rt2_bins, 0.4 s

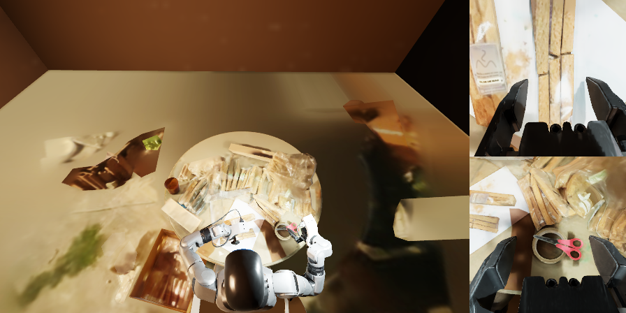R 241 -276 186, 73 32 -60, 38 -92 -3, 84. L 248 9 25, 9 -43 -90, -97 -22 1, 66. Camera -64 55 1100, 63 -4 -77, -4 -100 2

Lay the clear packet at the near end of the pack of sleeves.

0 128 128 128 128 128 128 0 128 128 123 127 128 129 86
